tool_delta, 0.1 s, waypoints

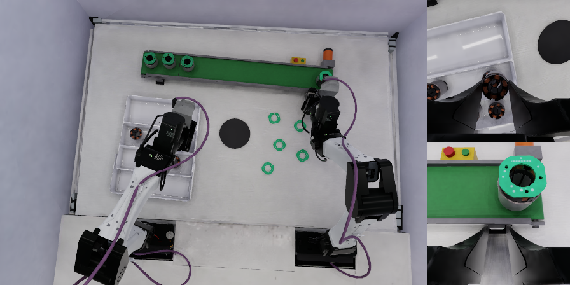R 349 1045 333, 8 47 88, 100 0 -9, 30. L -105 959 179, 20 79 58, 95 0 -32, 43. Camera 1064, 0 99 15, 100 0 0

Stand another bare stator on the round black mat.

R500500500501500500471 L534563516502504498457
